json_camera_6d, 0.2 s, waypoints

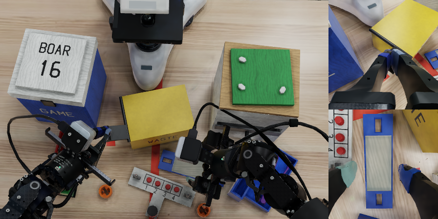R 66 122 878, -46 16 87, 28 -90 32, 56. L -115 43 822, 56 -53 63, 79 58 -20, 0. Camera 903, 0 -33 -94
{"right": {"position": [0.066, 0.122, 0.878], "rotation": [-0.840, -0.395, -0.372, 0.284, -0.905, 0.318], "gripper": 0.056}, "left": {"position": [-0.115, 0.043, 0.822], "rotation": [0.260, -0.612, -0.746, 0.786, 0.583, -0.204], "gripper": 0.000}}

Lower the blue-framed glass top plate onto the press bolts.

{"right": {"position": [0.068, 0.123, 0.879], "rotation": [-0.845, -0.387, -0.368, 0.277, -0.907, 0.318], "gripper": 0.057}, "left": {"position": [-0.115, 0.043, 0.822], "rotation": [0.261, -0.613, -0.746, 0.786, 0.583, -0.204], "gripper": 0.000}}
